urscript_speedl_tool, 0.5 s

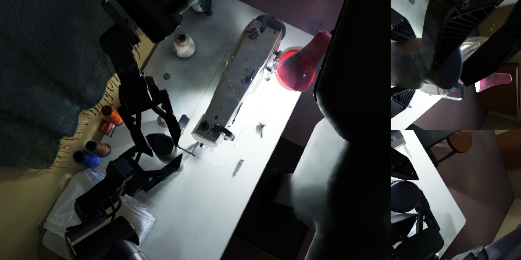R -75 674 86, 28 66 -69, -92 -1 -38, 53. L -64 769 97, 65 49 58, 67 -1 -74, 65. Camera 1000, 0 98 18, 100 0 0

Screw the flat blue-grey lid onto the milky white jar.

speedl(in_tool([-0.012, -0.001, 0.011, 0.00, 0.00, 0.00]), a=5) # right
rq_move(225) # right
speedl(in_tool([-0.002, 0.001, -0.002, 0.00, 0.00, 0.00]), a=5) # left
rq_move(196) # left
